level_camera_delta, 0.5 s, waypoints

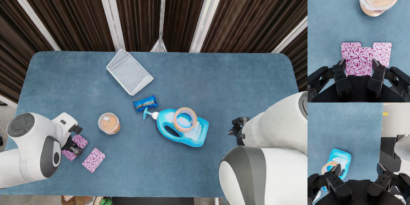R 227 579 76, -1 100 -3, -1 -3 -100, 85. L -349 788 118, 0 100 -1, 82 -1 -58, 59. Camera 874, -2 93 36, 100 2 0

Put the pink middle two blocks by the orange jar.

L701514499501500500494
